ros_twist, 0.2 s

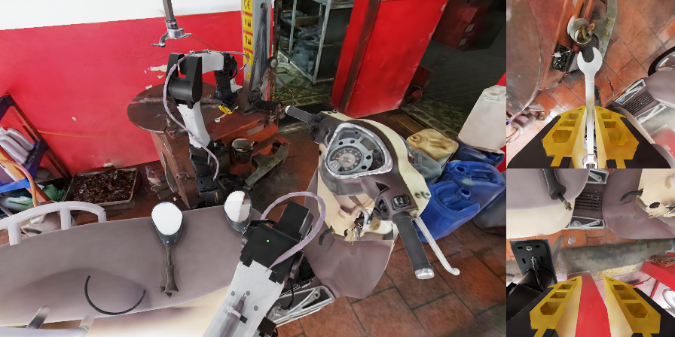R 116 -238 150, 30 7 -95, 95 2 30, 28. L 164 531 131, 10 15 -98, 69 -72 -3, 9. Camera -31 -416 718, 22 68 -70, 95 -31 0

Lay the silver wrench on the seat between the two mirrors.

right_twist: {linear: {x: 0.000, y: 0.000, z: 0.000}, angular: {x: 0.00, y: 0.00, z: 0.00}}
right_gripper: {position: 0.028}
left_twist: {linear: {x: 0.073, y: -0.268, z: 0.066}, angular: {x: 0.01, y: -0.01, z: -1.00}}
left_gripper: {position: 0.000}
